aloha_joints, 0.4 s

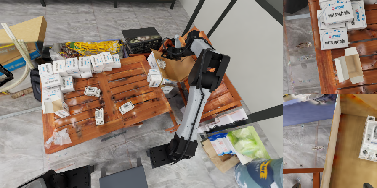R joints -26 147 124 -46 -38 -17, 552 -382 20, 51 44 -74, 11 -89 -45, 45. L joints 14 77 99 -84 7 12, 276 277 306, 48 -1 -88, 0 -100 1, 98. Camera 47 -5 583, 40 -24 -88, -24 -96 15
[0.241, 1.344, 1.722, -1.459, 0.118, 0.208, 1.00, -0.450, 2.573, 2.165, -0.806, -0.669, -0.301, 0.46]

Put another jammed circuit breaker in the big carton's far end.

[0.241, 1.344, 1.722, -1.459, 0.118, 0.208, 1.00, -0.381, 2.125, 1.799, -0.847, -0.472, -0.395, 0.87]
